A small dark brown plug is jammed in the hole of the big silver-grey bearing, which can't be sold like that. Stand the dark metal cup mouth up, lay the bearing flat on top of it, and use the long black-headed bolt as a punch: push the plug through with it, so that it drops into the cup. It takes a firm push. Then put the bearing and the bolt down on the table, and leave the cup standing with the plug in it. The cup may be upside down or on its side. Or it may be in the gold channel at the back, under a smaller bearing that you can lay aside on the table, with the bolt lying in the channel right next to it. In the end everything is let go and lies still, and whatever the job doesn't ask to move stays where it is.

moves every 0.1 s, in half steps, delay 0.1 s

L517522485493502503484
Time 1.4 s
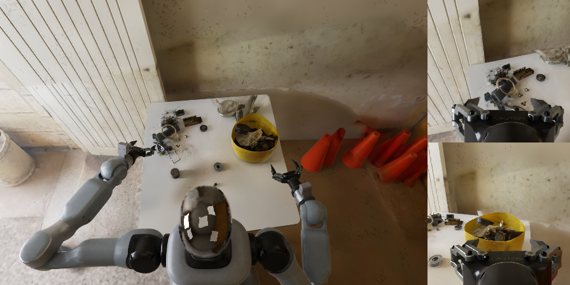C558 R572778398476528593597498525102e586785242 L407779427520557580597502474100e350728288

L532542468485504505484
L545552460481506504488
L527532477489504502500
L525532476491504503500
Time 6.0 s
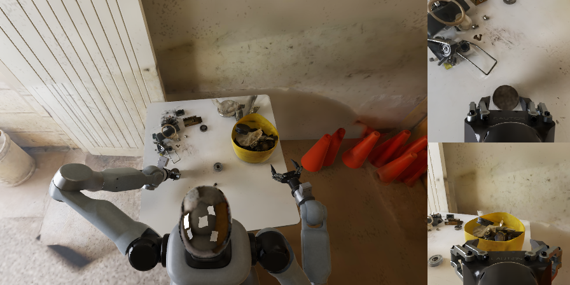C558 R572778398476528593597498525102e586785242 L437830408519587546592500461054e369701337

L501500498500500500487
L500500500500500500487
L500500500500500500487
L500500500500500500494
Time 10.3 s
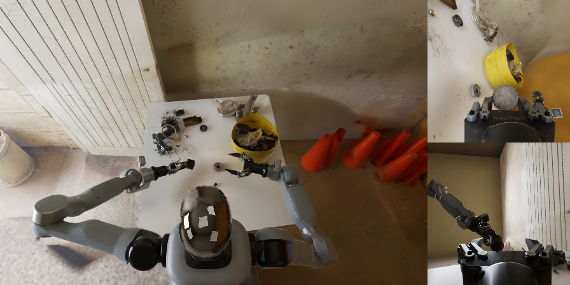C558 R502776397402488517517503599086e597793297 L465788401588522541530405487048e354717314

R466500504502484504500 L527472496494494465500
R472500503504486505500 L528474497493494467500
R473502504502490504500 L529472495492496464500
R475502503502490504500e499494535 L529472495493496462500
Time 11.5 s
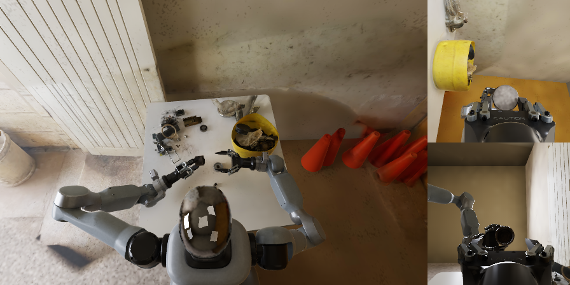C558 R492776397401483500500500600086e593793312 L477775399584477549475403498048e359730328

L513488499497498486500e504526505
L511486498497498486500
Re515486507 L510488499498500489500
Re515486507 L506494499
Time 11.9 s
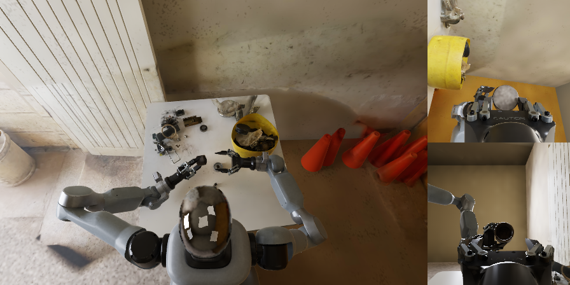C558 R492776397401483500500500600086e595791313 L479774398582471550467406500048e360733330

L502496501
hold
hold
R480498501
R461496501
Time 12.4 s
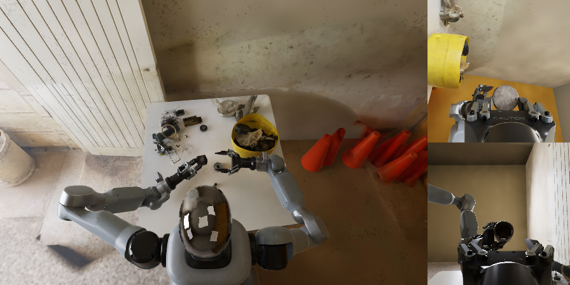C558 R489776398401483501501500600086e594791314 L479773399581471550466406500048e360733330

R456492495
R460492496
R466494497
R467494496
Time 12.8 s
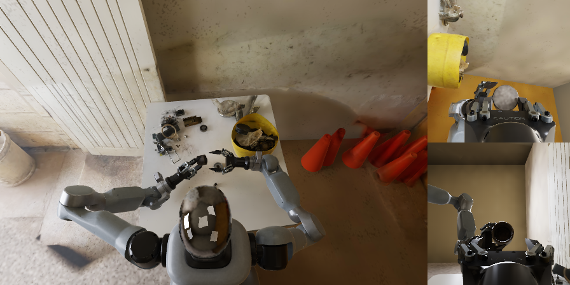C558 R483775398401483500500500600086e592792315 L479773399581471550466406500048e360733330

R472494496
R476494497
R486496496
R488496497
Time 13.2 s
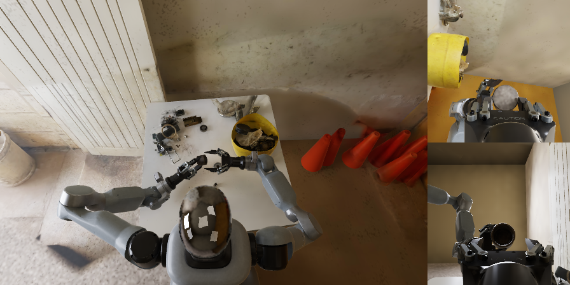C558 R479774397401483500500500600086e590793317 L479773399581471550466406500048e360733330

R485498497e501494510
R483496496e501494510
R486496496
R485496497
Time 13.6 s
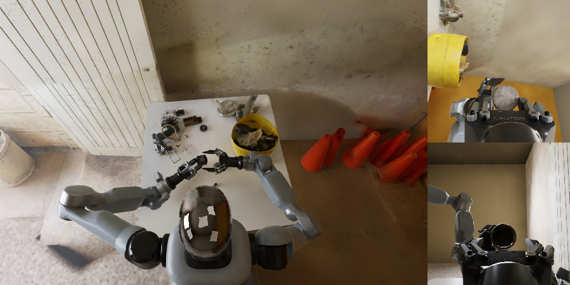C558 R476774397401483500500500600086e590793318 L479773399581471550466406500048e360733330

R483496496
R491498496500498500494
R497498498500498500494
R498500499500498500487
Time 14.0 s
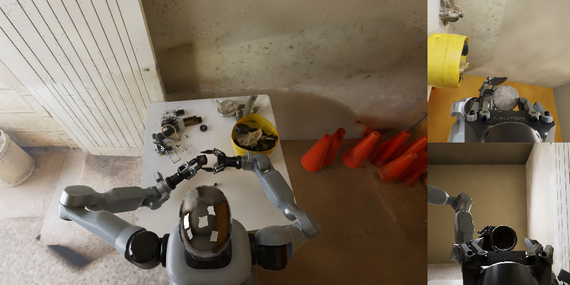C558 R474773397401483500500500600082e589793318 L479773399581471550466406500048e360733330

R499500497500500500487
R499502497500500500487
R499500497500500500487
R499500497500500500487
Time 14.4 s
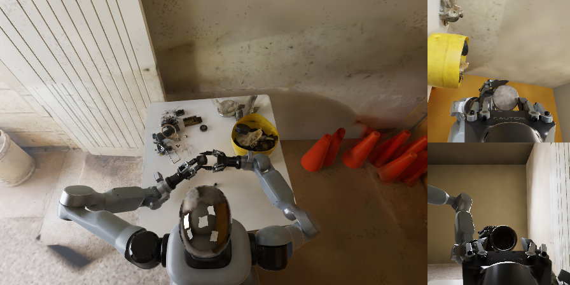C558 R474773397401483500500500600063e589793318 L479773399581471550466406500048e360733330

R498500499500500500487
R500500500500500500487
R500500500500500500487
R500500500500500500487
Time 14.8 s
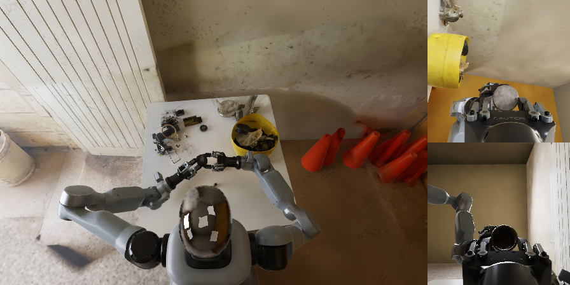C558 R474774397401483500500500600050e589793318 L479773399581471550466406500048e360733330

R500500500500500500487
R500500500500500500494
R500500500500500500494
R500500500500500500494
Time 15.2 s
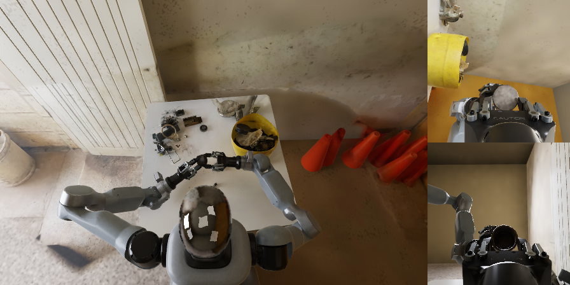C558 R474774397401483500500500600050e589793318 L479773399581471550466406500048e360733330

R500500500500500500504
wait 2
L500500500500500500533
L500500500500500500533
L501502498500500500525
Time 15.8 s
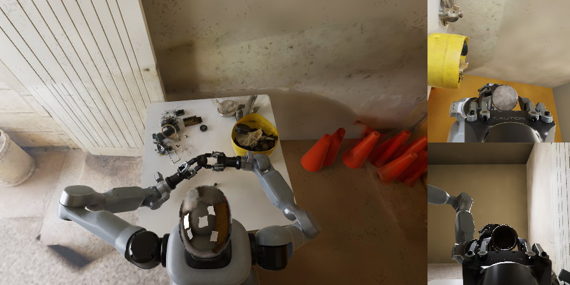C558 R474774397401483500500500600050e589793318 L479773399581470550466406500073e360733330

L501502498500500500508
hold
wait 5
L476510485
L452518471
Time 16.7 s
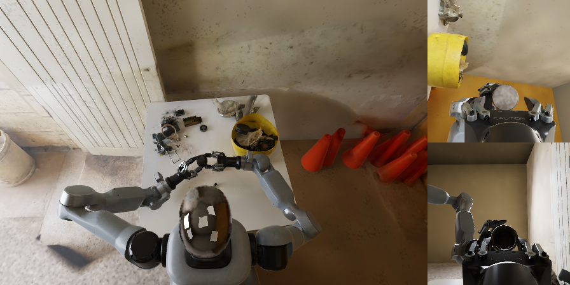C558 R474774397401483500500500600050e589793318 L478773397582470549465406500080e359733328

L435526468
L456516479
L456518484509502513506
L445518479518506521506
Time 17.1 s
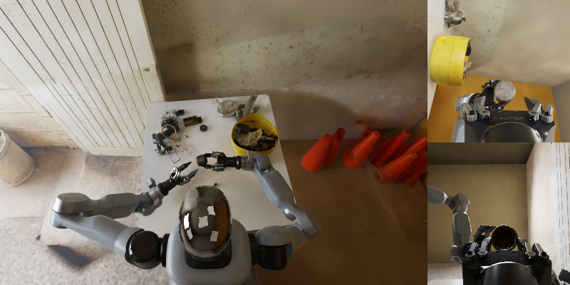C558 R474774397401483500500500600050e590793318 L469777391584472547469405498082e356732321

R508514503498502492500 L446518496520506527500
R514528504496504483500 L466510504522508528500
R501540506494508472500 L473502509525508528500
R482546505494510465500 L471506508524508530500
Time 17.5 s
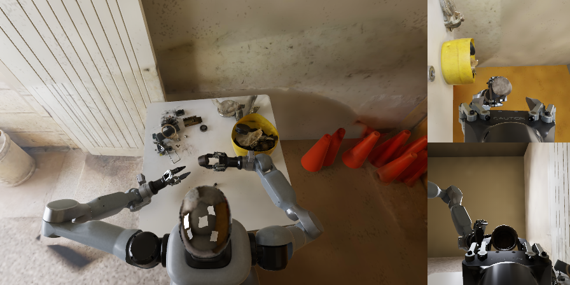C558 R475780399400495505504503600050e593790318 L461780389591483537488402484086e353728313

R477544499495508463500 L470504509524508530500
R478542500495508463500 L473504509525508528500
R477544502494508465500 L473504509525508528500
R476544501494508465500 L471504508524508530500
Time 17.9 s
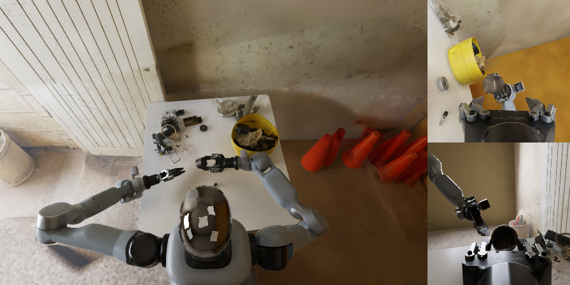C558 R471791401404526512515507599050e596786321 L456782390596499527510407464086e352726307

R477544502495508463500 L471502508524508530500
R477542502495508463500 L473502509523510527500e497488482
R475542503494508465500 L473502509523510527500e498490484
R475542503494508465500 L474506507524508530500
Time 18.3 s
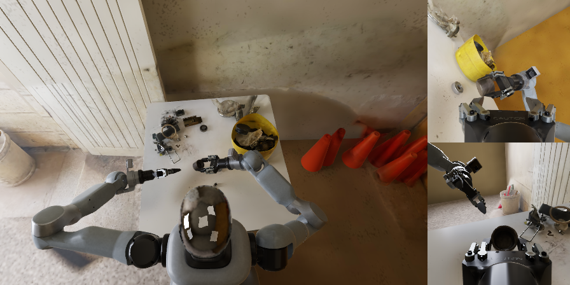C558 R467802403416551517524507597050e596776332 L451784390596516521525419447086e351724303

R475542503494508465500e533360607 L474504507524508530500
R482548505494506461500e524316625 L475500505523510527500
R490554508497508457500 L475500505523510527500
R491554513497508457500 L475502505525508528500
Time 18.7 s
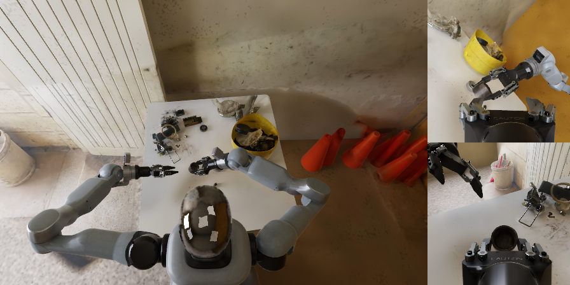C558 R462811403433572519533506594050e593751352 L446786391592534518536436432086e350724299

R489550510494506461500e427352595 L477500506525508528500
R494544517498508463500 L479500503523510527500
R498540518500506474500 L478500505523510527500
R498538511499504483500e447456530 L478502505525510528500
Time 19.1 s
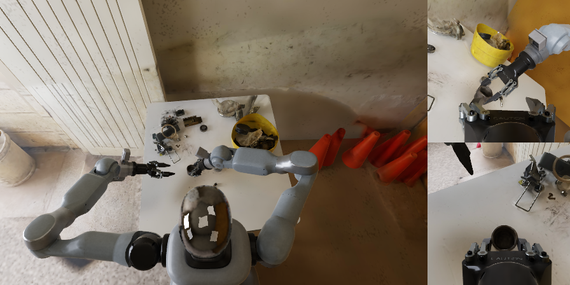C558 R459820405451585519538501593050e581731365 L441787392585550519542458419086e350724295

R503536507499504490500e465466518 L479500503525510528500
R503524507 L480500501523510527500
R507516504 L489498502514504516500
R502516504e483472508 L491498503511504512500
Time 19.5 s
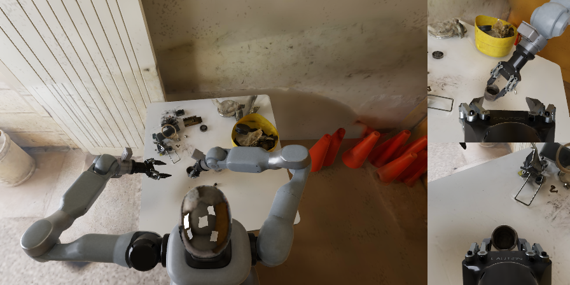C558 R459824405453586519539500592050e576727368 L437788392578559521543475413086e350725293

R501518503e477464509 L484502502515506517500
R507516504 L487498501515506517500
R505514503 L488498500514506516500
R502514501e480472506 L487498501515506517500
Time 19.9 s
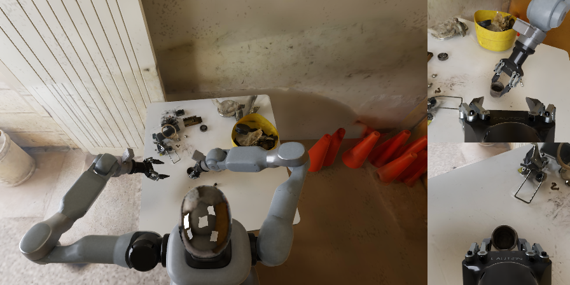C558 R459827405453586520539500592050e573722369 L434789393570567524541490409086e350726291

R502514501e473462509 L487500501515506517500
R506508506 L494498501510504511500
R504504505
Re492490502
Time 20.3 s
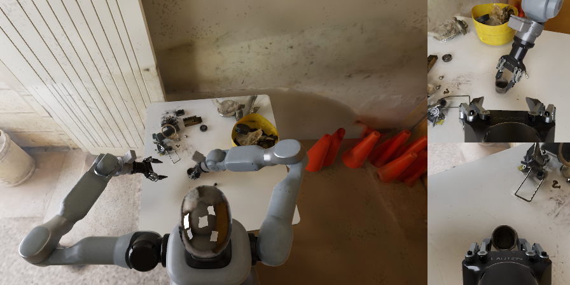C558 R459829405453586519539500592050e570719370 L433789393565571527538500408086e350727289

Re492490502
hold
hold
hold
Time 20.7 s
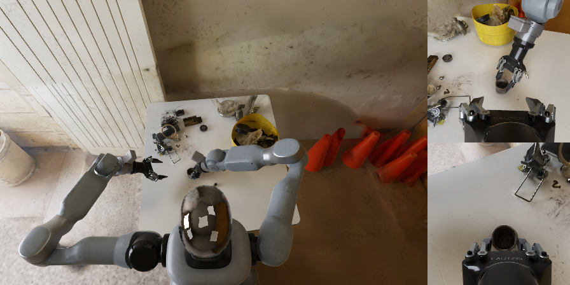C558 R459829405453586519539500592050e570718370 L433789393565571527538500408086e350727289

hold
R502502501498500499524
R502500501498500499524
R502500501501500498518
R502502497500500500505
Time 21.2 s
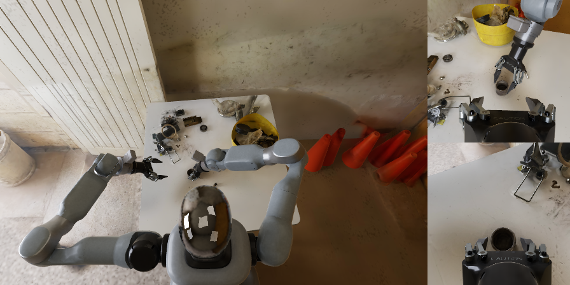C558 R459829406454586520539500592072e570718370 L433789393565571527538500408086e350727289

R500502496
hold
hold
hold
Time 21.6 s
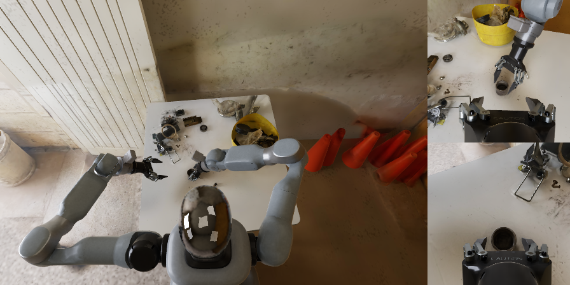C558 R459829406454586519539500592072e571716370 L433789393565571527538500408086e350727289

hold
R513474494
R525446490
R535430489e531432475
R540430490500502500500e531424467
R559458505501508498513
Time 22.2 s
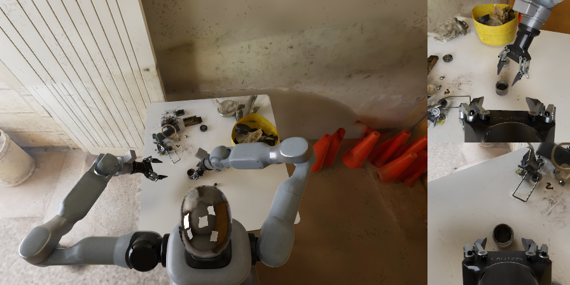C558 R466817404454586519540501592072e577709366 L433789393565571527538500408086e350727289

R567486510501510498513
R563500510501510498510
R559500512500512500500e528474475
R564500515500512500500e527472472
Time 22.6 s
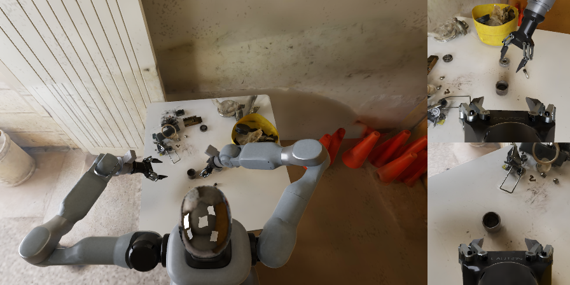C558 R479815406455586523547501588085e584704360 L433789393565571527538500408086e350727289

R544500509501508498500
R535500508500506500500
R540500509500508500500
R548502514501510498500e515482481
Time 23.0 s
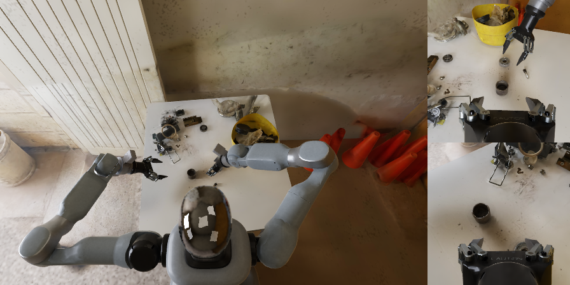C558 R489816409458587526553500585085e589701356 L433789393565571527538500408086e350727289

R540500509500508500500e508478484
R533500507
R529500507500504500500
R526500507502506501500
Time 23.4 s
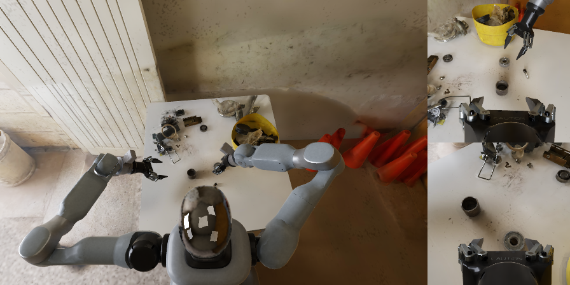C558 R496816410459587528557501582085e591698353 L433789393565571527538500408086e350727289

R523500508
R512500503e495482497
R509498504500502500500e489478498
R514498504501504498500
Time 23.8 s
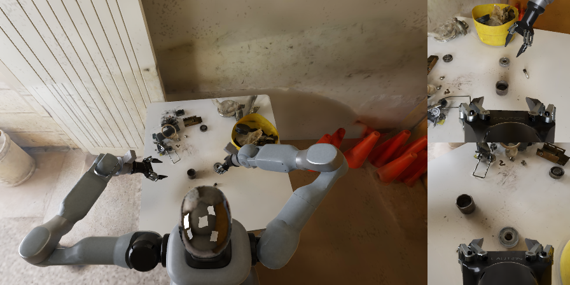C558 R500816412459587529559500581085e593697351 L433789393565571527538500408086e350727289

R514500504
R512498503
R514498504500502500500
R516500505
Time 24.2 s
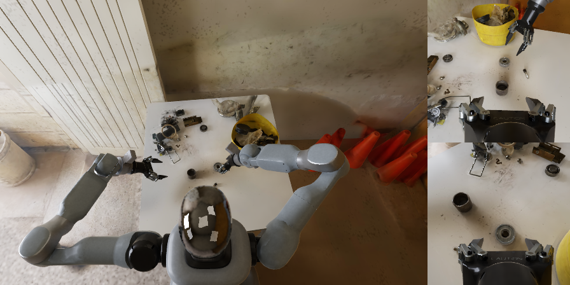C558 R502816412460587530560500580085e593696351 L433789393565571527538500408086e350727289

R509500504e494488498
R504498505e492488502
R501496503
hold
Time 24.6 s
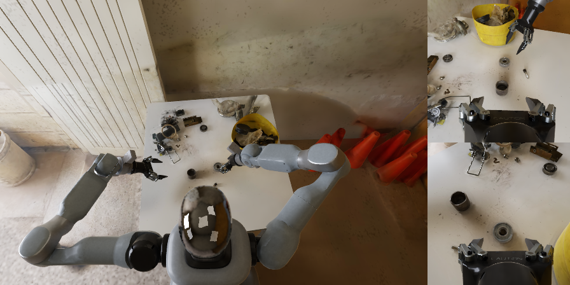C558 R504816412460587530560500580085e592696351 L433789393565571527538500408086e350727289

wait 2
R490520505
R482540510
R479548510
R481544511500502500500
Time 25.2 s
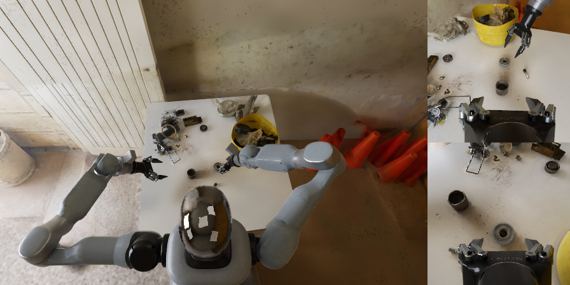C558 R501824414460587530561500580085e589699355 L433789393565571527538500408086e350727289

R481540514
R481538514
R486530515e491532518
R489522510e497528512
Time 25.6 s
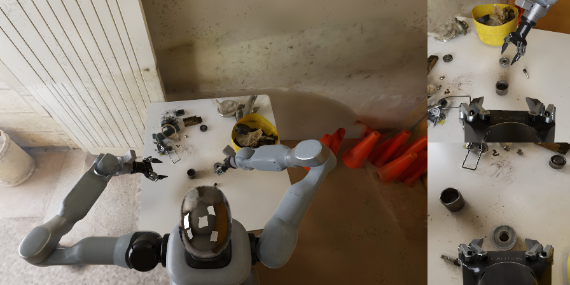C558 R497830416460587530561500579085e586703359 L433789393565571527538500408086e350727289

R494512506500500500493
R498504503500500500493
R499498502500500500486
R499500502500500500486
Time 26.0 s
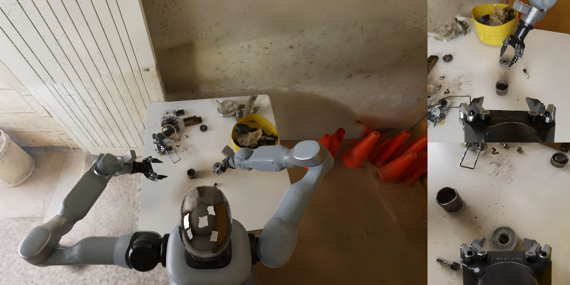C558 R497832417460587530561500579074e585706360 L433789393565571527538500408086e350727289

R497500501500500500486
R497500501500500500486
R498500499500500500486
R500500500500500500486
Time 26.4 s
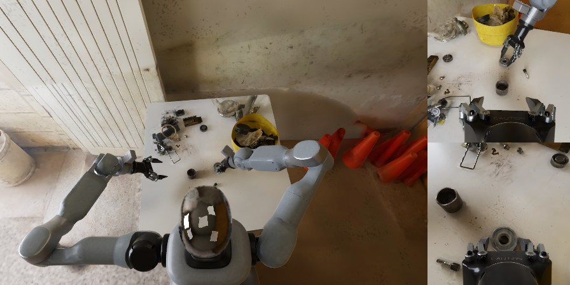C558 R497831417460587530561500579058e585706360 L433789393565571527538500408086e350727289

R500500500500500500486
R500500500500500500486
R500500500500500500493
R500500500500500500493
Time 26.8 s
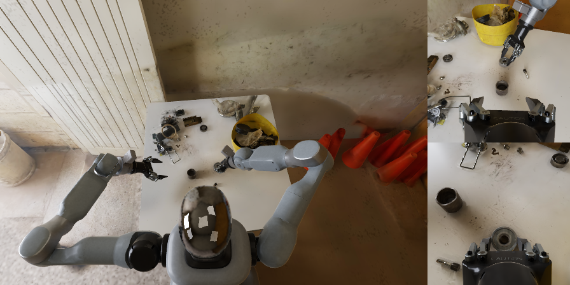C558 R497831417460587530561500579053e586705360 L433789393565571527538500408086e350727289

R500478500500500500493
R500456500
R498424503
R496408502
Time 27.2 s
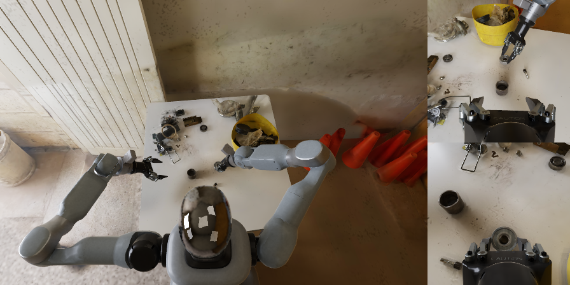C558 R498822416461587530561501579053e587702357 L433789393565571527538500408086e350727289

R495438504
R494478501e510498492
Re507506497
hold
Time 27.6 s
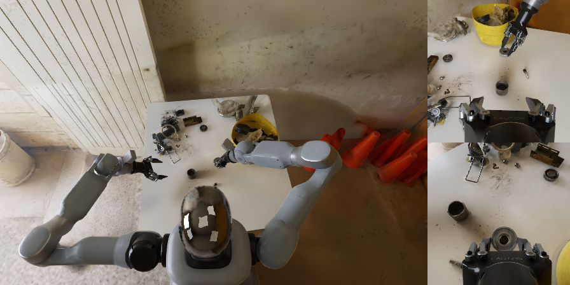C558 R497817417460587530561501579053e589698355 L433789393565571527538500408086e350727289

hold
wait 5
R476498482500492500490
R452496464500484500490
R457496470500486500490
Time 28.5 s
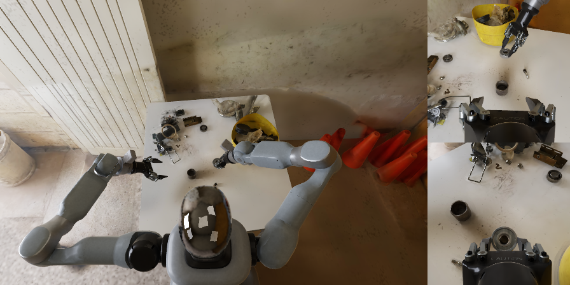C558 R492816413459587528556500583054e587698356 L433789393565571527538500408086e350727289

R466498476500490500490
R461498472500488500490
R455498466500486500490
R462500471500488500490
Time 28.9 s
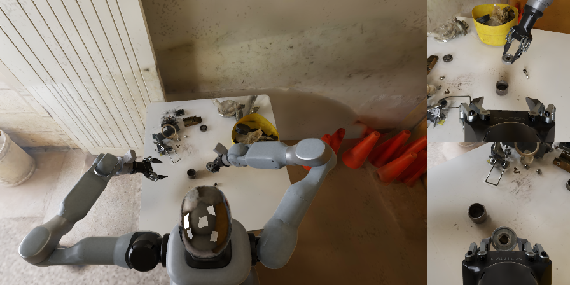C558 R484816408457587525549500587053e583696358 L433789393565571527538500408086e350727289

R469500475500490500490e475486510
R472500477500490500490e476484508
R479500481500492500490
R482502484500494500490
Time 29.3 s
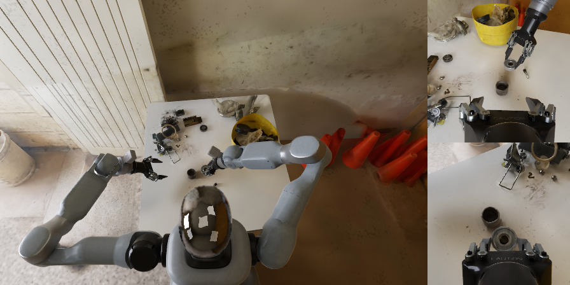C558 R479816404455586523544499590053e580695360 L433789393565571527538500408086e350727289

R488502490
R488500490498496499490
R489500491
R488500492500496500490
